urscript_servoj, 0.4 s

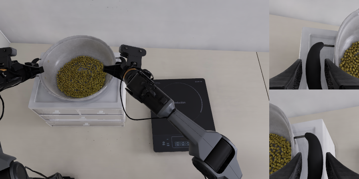R joints 57 111 -112 -25 53 61, 405 61 300, 68 29 -67, 6 -94 -34, 33. L joints 24 82 -75 -32 51 31, 384 390 306, 72 -8 -69, 6 -98 18, 31. Camera 3 2 935, 44 2 -90, 5 -100 0
servoj([1.0016, 1.9394, -1.9461, -0.4348, 0.9177, 1.0715]) # right
rq_move(171) # right
servoj([0.4141, 1.4352, -1.3079, -0.5544, 0.8955, 0.5345]) # left
rq_move(175) # left

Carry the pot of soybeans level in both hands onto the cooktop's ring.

servoj([0.9918, 1.9402, -1.9493, -0.4168, 0.9101, 1.0568]) # right
rq_move(172) # right
servoj([0.4047, 1.4408, -1.2982, -0.5389, 0.8819, 0.5162]) # left
rq_move(173) # left
